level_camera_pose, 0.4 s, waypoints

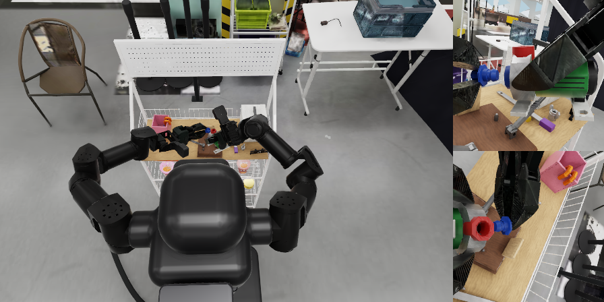R -41 1111 718, -37 80 47, 84 7 54, 60. L -86 1121 766, 78 34 52, -13 91 -40, 11. Camera 1268, 2 87 50, 100 -2 0
R490778430463580547584507554060 L479780441578534552487591460011

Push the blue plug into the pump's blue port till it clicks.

R490778430463580546584508554019 L479780441578535552487591460000
